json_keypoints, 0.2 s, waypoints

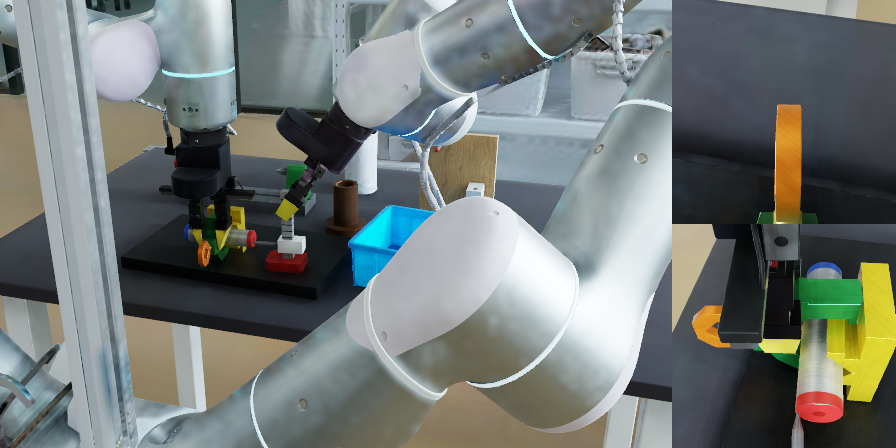R 489 -3 115, -6 57 -82, 99 11 0, 12. L 464 112 61, 1 0 -100, -12 99 0, 20. Camera -563 -394 560, 88 27 -39, 29 -96 -1
{"right": {"points": [496.7, -70.8, 213.8, 473.0, -4.8, 115.2, 504.8, -1.1, 115.2]}, "left": {"points": [462.7, 112.4, 180.9, 461.4, 132.1, 60.9, 466.0, 92.5, 60.9]}}

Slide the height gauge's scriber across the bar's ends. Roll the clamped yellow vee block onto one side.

{"right": {"points": [495.5, -70.9, 216.5, 477.4, -4.1, 118.0, 497.2, -1.8, 117.9]}, "left": {"points": [462.9, 112.2, 180.9, 462.6, 122.3, 60.9, 464.9, 102.4, 60.9]}}
